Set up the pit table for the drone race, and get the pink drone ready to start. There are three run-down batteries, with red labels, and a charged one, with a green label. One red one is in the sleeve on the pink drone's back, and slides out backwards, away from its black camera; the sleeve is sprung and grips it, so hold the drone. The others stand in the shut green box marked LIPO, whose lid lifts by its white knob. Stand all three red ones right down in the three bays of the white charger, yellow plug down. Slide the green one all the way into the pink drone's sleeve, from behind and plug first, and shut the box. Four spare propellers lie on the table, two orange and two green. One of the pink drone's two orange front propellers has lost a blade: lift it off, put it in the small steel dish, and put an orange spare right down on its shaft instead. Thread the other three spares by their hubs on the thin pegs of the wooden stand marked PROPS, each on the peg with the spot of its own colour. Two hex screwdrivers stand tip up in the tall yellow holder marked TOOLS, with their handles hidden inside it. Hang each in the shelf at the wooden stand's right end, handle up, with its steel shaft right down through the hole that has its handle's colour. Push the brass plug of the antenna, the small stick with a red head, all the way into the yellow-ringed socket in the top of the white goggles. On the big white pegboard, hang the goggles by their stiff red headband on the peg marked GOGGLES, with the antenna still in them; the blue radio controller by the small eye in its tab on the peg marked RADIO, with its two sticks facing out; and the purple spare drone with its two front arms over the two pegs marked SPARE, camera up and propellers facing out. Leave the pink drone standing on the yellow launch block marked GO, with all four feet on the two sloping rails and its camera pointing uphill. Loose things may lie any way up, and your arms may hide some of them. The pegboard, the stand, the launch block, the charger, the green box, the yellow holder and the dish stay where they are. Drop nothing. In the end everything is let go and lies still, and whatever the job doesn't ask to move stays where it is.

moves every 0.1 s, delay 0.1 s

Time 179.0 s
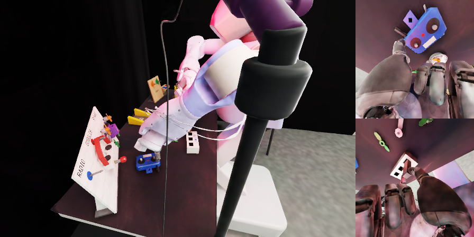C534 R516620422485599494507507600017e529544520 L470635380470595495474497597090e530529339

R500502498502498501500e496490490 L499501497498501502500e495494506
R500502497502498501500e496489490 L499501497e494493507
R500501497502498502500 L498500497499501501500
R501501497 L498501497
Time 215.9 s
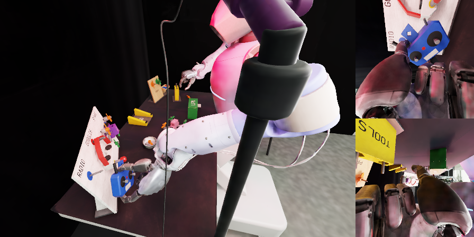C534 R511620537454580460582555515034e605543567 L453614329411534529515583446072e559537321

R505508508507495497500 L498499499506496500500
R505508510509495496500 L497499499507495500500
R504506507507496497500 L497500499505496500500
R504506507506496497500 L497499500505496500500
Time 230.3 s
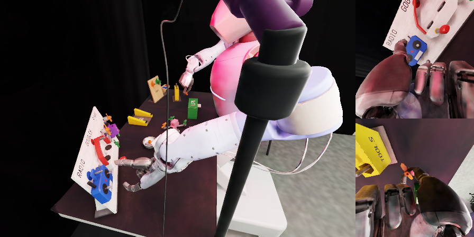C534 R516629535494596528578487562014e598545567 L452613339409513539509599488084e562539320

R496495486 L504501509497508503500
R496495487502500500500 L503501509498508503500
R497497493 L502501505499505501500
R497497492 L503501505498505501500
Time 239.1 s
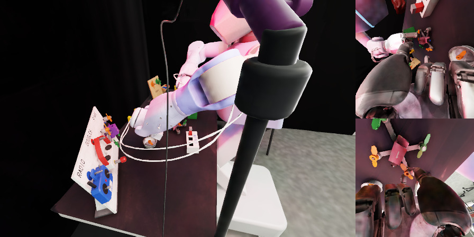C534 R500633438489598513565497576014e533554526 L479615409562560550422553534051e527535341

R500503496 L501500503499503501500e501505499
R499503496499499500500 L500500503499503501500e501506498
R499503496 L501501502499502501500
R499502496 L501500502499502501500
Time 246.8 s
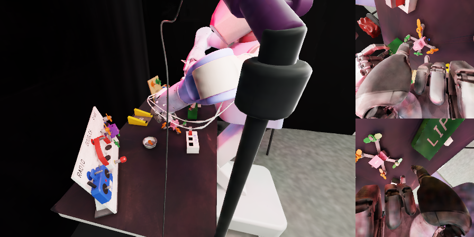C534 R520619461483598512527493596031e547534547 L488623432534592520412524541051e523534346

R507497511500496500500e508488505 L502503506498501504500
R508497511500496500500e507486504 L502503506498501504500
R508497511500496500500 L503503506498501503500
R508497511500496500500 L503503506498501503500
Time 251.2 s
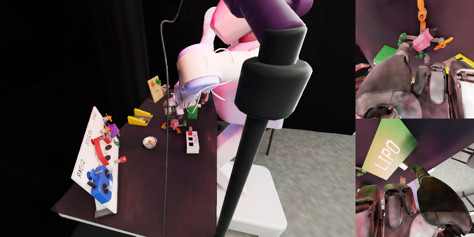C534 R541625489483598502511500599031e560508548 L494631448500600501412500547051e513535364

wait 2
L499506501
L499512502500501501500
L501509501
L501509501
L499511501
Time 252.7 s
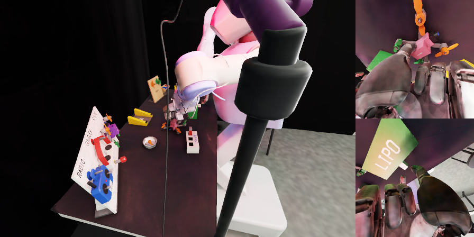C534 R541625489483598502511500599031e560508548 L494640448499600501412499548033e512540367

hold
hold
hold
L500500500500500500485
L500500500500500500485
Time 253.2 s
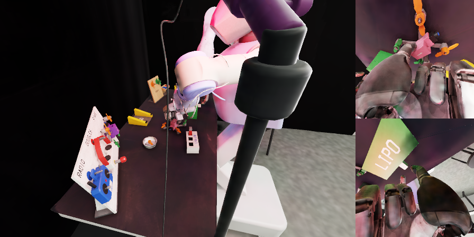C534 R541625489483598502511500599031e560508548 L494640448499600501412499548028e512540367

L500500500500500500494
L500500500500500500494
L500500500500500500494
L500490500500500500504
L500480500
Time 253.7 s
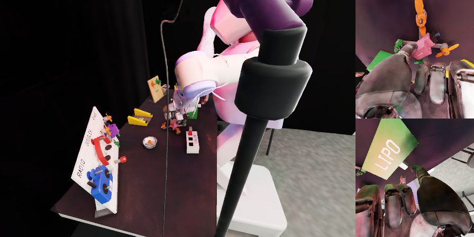C534 R541625489483598502511500599031e560508548 L494637448500600501413499548028e512538366

L499476500
L500476500
L499486500e501488499
L499497500e499494503
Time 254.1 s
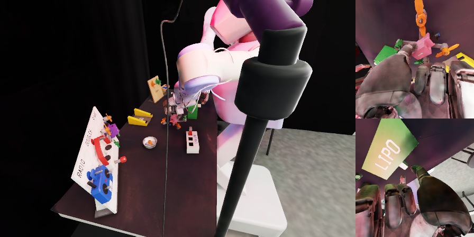C534 R541625489483598502511500599031e560508548 L494630448499600501412499548028e513534364

hold
hold
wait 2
L497500503500508500500
L494501505500516500500
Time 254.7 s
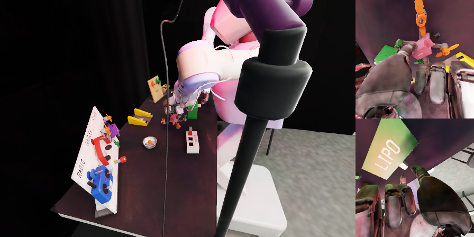C534 R541625489483598502511500599031e560508548 L494630449499600501417499556028e513532365

L494501505500518500500
L495501505500518500500
L494501505500518500500
L494501505500518500500
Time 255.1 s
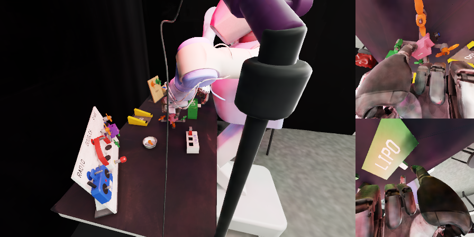C534 R541625489483598502511500599031e560508548 L491631451500600501435499576027e512531368

L494501505501518500500
L494502505501518500500
L495502505500518500500
L495502505500519500500
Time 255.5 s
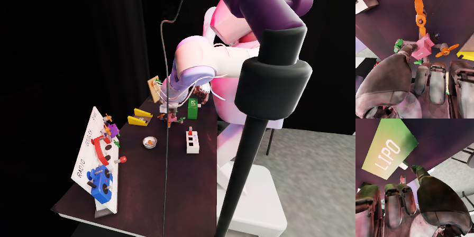C534 R541625489483598502511500599031e560508548 L488631453500600502459498591027e511531372

L495502505500519500500
L495502505500518500500
L498501504500510500500
L498502503500509500500
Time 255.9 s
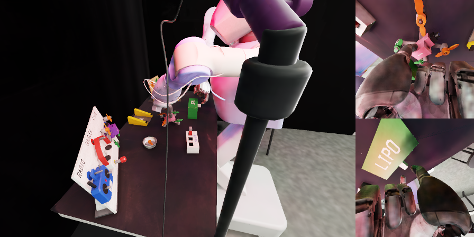C534 R541625489483598502511500599031e560508548 L486632455500600502479498598027e510533377

L497504503500512500500
L497503504500511500500
L499504503500507500500
L499505501500503500500
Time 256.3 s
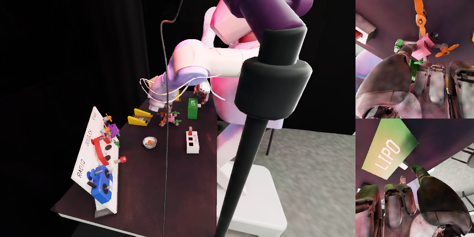C534 R541625489483598502511500599031e560508548 L485633456500600502491498600027e509534380

L500505500500502500500
L500504501e499498508
L500504501500502499500e499498509
L499503501
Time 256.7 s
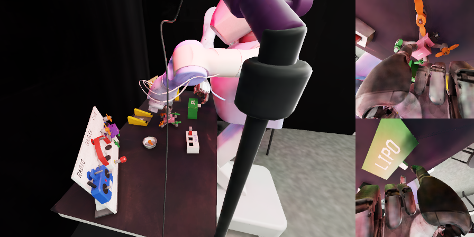C534 R541625489483598502511500599031e560508548 L485635456501600502494498600027e509535383

L500504500500501500500
L500504500500502500500
L500505500
L501503501
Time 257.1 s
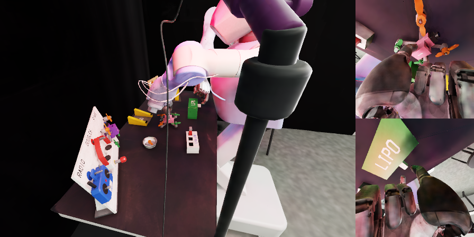C534 R541625489483598502511500599031e560508548 L485636456501600502496498600027e509536385

L501503500e500497507
L500504500e500497508
L499503501
L500503500
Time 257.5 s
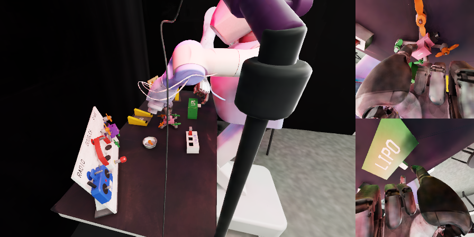C534 R541625489483598502511500599031e560508548 L485638456501600502496498600027e508536386

L501502500
hold
hold
hold
L500500500500500500514
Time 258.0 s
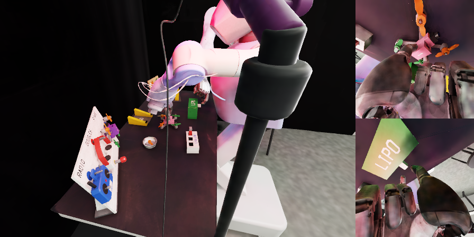C534 R541625489483598502511500599031e560508548 L485638456501600502496498600027e508536386

L500500500500501500507
L500500500500501500514
L500500500500500500512
L500500500500500500507
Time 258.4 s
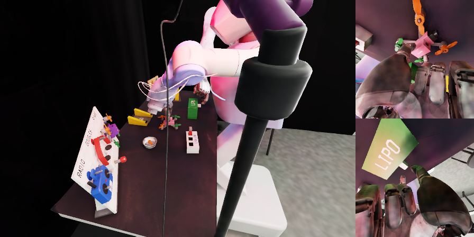C534 R541625489483598502511500599031e560508548 L485638456501600502497498600041e508536387

hold
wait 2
R499506499
R498512499
R498514500
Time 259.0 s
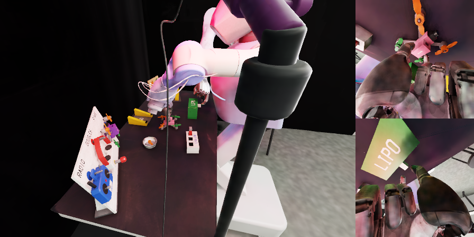C534 R541628489483599502511500599031e557510547 L485638456501600502497498600042e508536387

R499510500e485502489
R498511500e483501486
R498513500
R498513500
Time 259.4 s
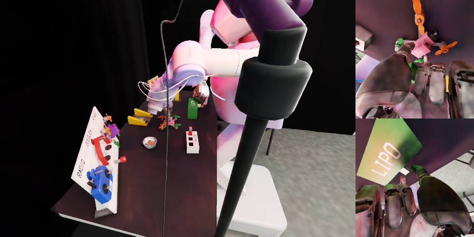C534 R540633489483598502511500599031e551513544 L485638456501600502497498600042e508536387

R498514500
R498514500e484507488
R497513500e483504485
R499507500500500499488
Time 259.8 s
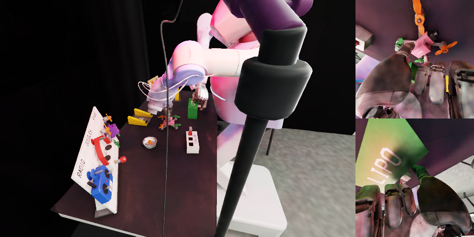C534 R539639489483598502511500599029e547515541 L485638456501600502497498600042e508536387

R500501500500500499488
R500500500500500500482
R500500500500500500488e493495489
R499488501500500499500e497483485
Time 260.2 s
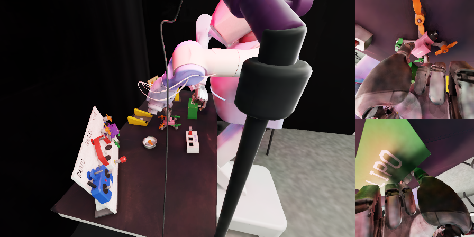C534 R539638489484599502511500599005e546513539 L485638456501600502497498600042e508536387

R498477500500499497500
R494475501500500497500
R491475501499500497500
R487477502499500497500
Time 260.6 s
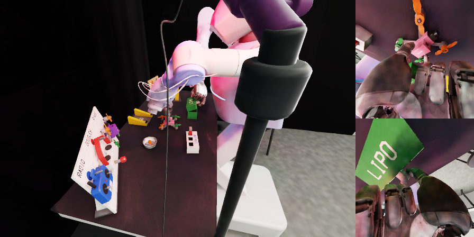C534 R537628489488599501511500599005e548506535 L485638456501600502497498600042e508536387

R484478502500500497500
R481481503500500497500
R478484503500500497500
R481490502
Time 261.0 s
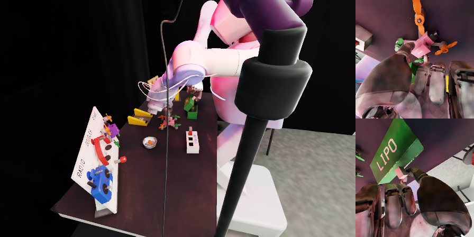C534 R529620490493600501511500599005e550500532 L485638456501600502497498600042e508536387

R485495501500500499500
R487496502500500498500e500504505
R487496502e501505507
R486498502500501499500
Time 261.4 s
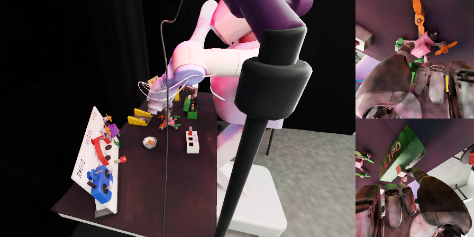C534 R522618491496600501511500599005e549501532 L485638456501600502497498600042e508536387

R486500502500501498500
R486500501
R487500501500500499500
R487502501500500498500
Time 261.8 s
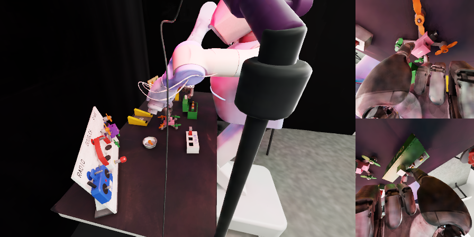C534 R517618492498600500511500599005e547503531 L485638456501600502497498600042e508536387

R486503501
R487503501500500499500
R489503501500500498500
R497494500
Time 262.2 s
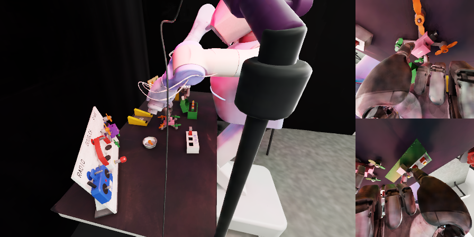C534 R512619492501600500511500599005e546504531 L485638456501600502497498600042e508536387

R503485499
R503476500
R503471500
R501483500
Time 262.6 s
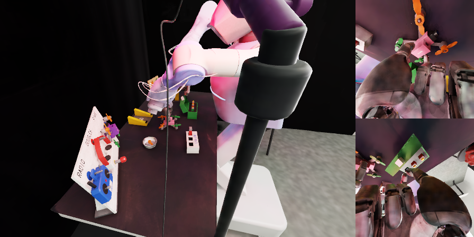C534 R514609492501600500511500599005e549500531 L485638456501600502497498600042e508536387

R499497501
hold
hold
R502502502498502502509 L500494500
R503504503495504504509 L500488500501499500500
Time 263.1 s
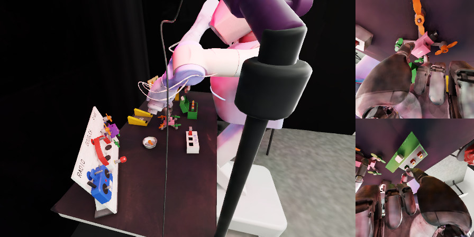C534 R514609492499600498513502599009e552499533 L485636456501600502497498600042e509535386

R503503502494505504505 L499486500
R503503502494505504500 L499486500501498499500
R503503502495504504500 L499488500
R503503502495505501500 L498488501504493496500
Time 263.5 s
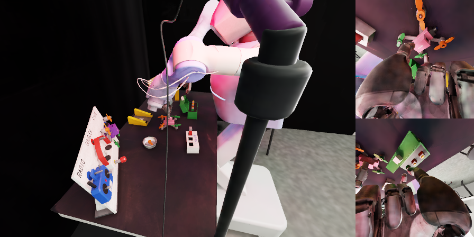C534 R516610493494599491518510598012e555500538 L485632456502600503495497600042e509532383

R503503502495507498500e508510516 L497487502507488493500e501497488
R502502502497505499500e507508514 L497493501505491496500e501497494
R502502502497504499500 L497495502505491496500
R502502502496506498500 L497493503508487493500
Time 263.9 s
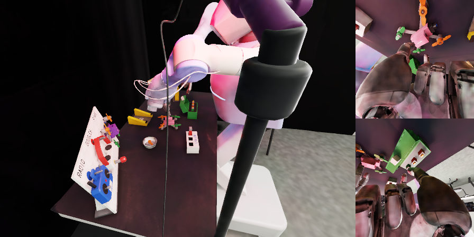C534 R517611494495599484527516595012e558503543 L484627457510598515477488596042e510532379

R502503502496507497505 L496493502509485492500
R502503502496507497505 L496494502509486492500
R503503502496507497505e508510513 L496494502509486492500
R503502502496508497500e509511514 L496494503509485491500
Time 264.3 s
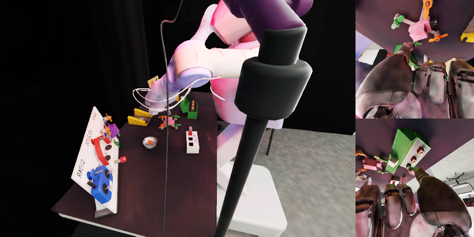C534 R518612495498598479538521590017e560506547 L482624459517593531455479587042e511536372

R503502502496508496500 L496495503509485491500
R502503503496507496500 L496495502509486492500
R502504503496507496500 L496494502509486492500
R502503503496507496500 L496494503509485492500
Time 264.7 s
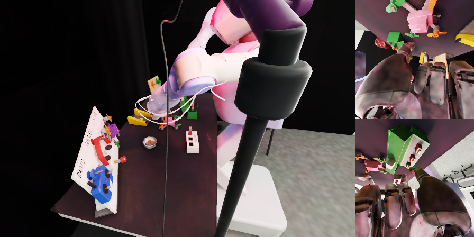C534 R519613496501596472549524584018e563510551 L481622460520586548435475571042e512540367

R503503503497507497500 L496495503509485492500
R503503502497507497500e509509510 L496495502509485492500
R502502502496507496505e510511511 L496494502509485492496
R502503502496507496505 L496494503509486492500
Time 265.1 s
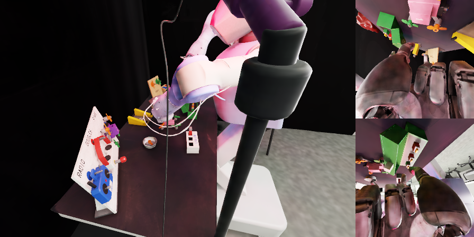C534 R520614497503594467557525578020e565512554 L479619461518577561420475554042e514543363

R502503502496508496500 L496494503509486491500
R502503503496508496500 L496495502508485491500
R503503503497507496500 L496495502508485492500
R503503503497507496500 L497494503509486492500
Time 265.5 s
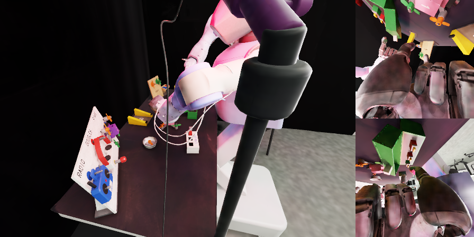C534 R522615498504592461568526569022e569516557 L477616463511564576406482530041e516548359

R502503502496507496500e509509508 L497495502509486491500
R503504502496507496500e510510508 L496495502509486491500
R502504503497507496505 L497495502510486491500
R502503503497507496505 L497495503510486491500
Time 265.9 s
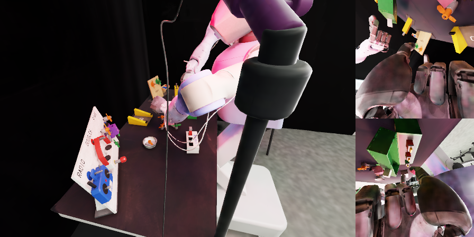C534 R523616498505589455575526561024e572519560 L476614464503553585401490510041e518552357

R503503503496507496500 L497495502509487491500
R503504502496508496500 L497495502509487491500e509520494
R502504502497508496500 L497495502510487490500e511523494
R502504503497507496500 L498496501511487490500
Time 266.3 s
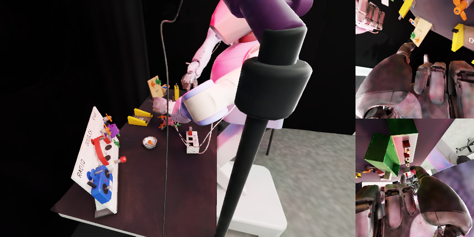C534 R524617499505586449582525551026e575522562 L474612465492540591401504490041e520559356

R502504503497507496500e511510506 L498496502511488491500
R503504503496507496500e513510506 L499496502510488490500
R502503503496507496500 L499495502511489490500
R502504503497507496500 L498495502512489490500e514526500
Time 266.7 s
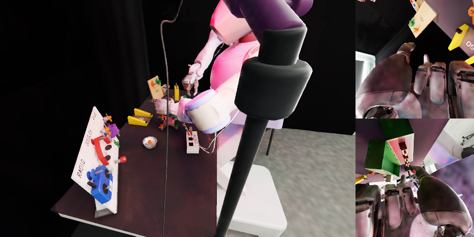C534 R525618500504583444588523541026e579525564 L473609466480527594406522474041e524567356

R502504503497507496500 L499496502512490490496e516528500
R502504503496507496500 L500497501512490489500
R503504503496507496500 L500496502513490490500
R503505503497507496500e513509504 L500497501513491490500
